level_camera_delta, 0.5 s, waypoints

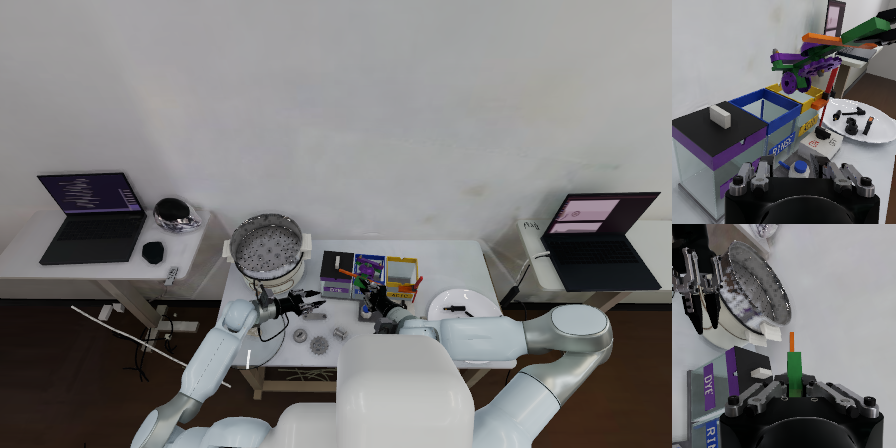R 68 977 566, -47 36 81, 28 -80 52, 14. L -66 1104 574, 80 43 42, 50 -12 -86, 43. Camera 1339, -1 77 64, 100 1 0

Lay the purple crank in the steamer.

R490576447540426446486 L500500500500500500501
